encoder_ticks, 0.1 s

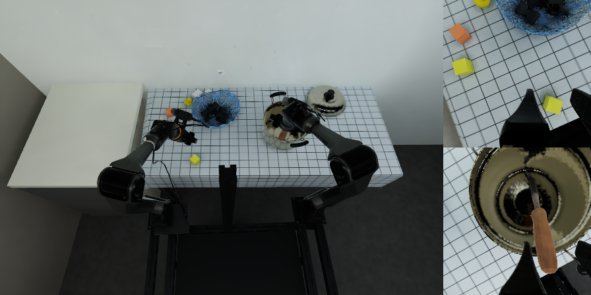R joints 23 88 -59 -19 56 66, 308 -221 181, 31 -15 -94, -51 -86 -3, 55. L joints -16 79 -45 -4 34 12, 300 200 154, 40 -19 -90, -44 -90 0, 50. Camera -197 43 1008, 46 1 -89, -3 -100 -2
2309,3045,1380,1833,2681,2795,55,1861,2952,1531,1997,2439,2188,50

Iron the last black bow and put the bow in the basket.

2335,3007,1317,1850,2795,2774,60,1861,2952,1531,1997,2439,2188,51
